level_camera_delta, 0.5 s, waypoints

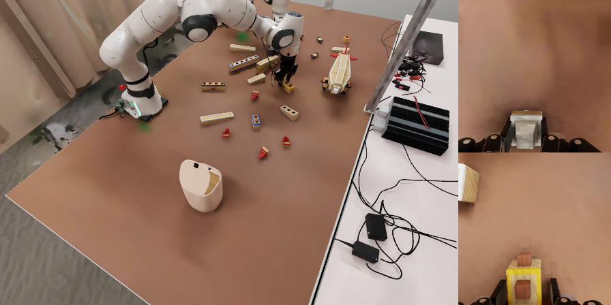R 267 828 1126, 0 100 1, 85 -1 52, 49. L 265 832 1501, 0 100 0, -72 0 -70, 31. Camera 848, -3 78 62, 100 3 0

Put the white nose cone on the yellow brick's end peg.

R500500500500500500458 L500470499499499500469
